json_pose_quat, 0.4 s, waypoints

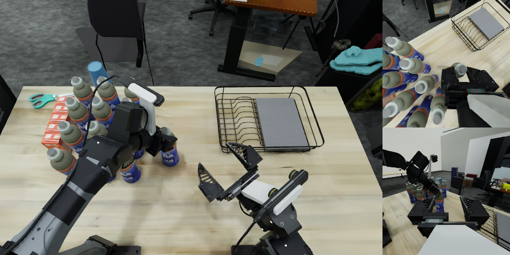R 236 -83 287, 79 60 12, 60 -80 2, 92. L 348 66 216, 55 -45 -70, -60 -80 4, 38. Camera -2 -5 848, 50 -2 -86, -1 -100 1
{"right": {"position": [0.236, -0.083, 0.287], "rotation": [0.233, -0.626, -0.218, -0.711], "gripper": 0.092}, "left": {"position": [0.348, 0.066, 0.216], "rotation": [0.138, 0.878, -0.286, 0.359], "gripper": 0.038}}

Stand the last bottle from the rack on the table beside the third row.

{"right": {"position": [0.241, -0.083, 0.257], "rotation": [0.227, -0.661, -0.225, -0.679]}, "left": {"position": [0.347, 0.073, 0.228], "rotation": [0.134, 0.868, -0.288, 0.382], "gripper": 0.000}}
